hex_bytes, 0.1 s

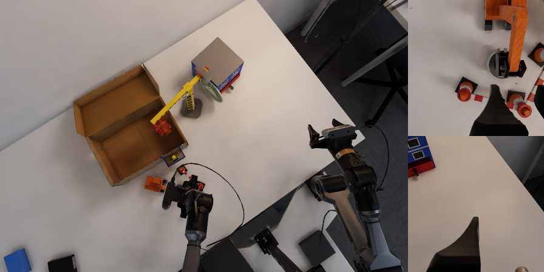R 400 871 177, -14 61 78, 98 -5 22, 77. L -70 971 -53, -26 96 5, 27 2 96, 40. Camera 1088, 0 99 16, 100 0 0

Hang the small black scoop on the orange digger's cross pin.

8008008008008008003B28047E87FD7F97FD7FE97B
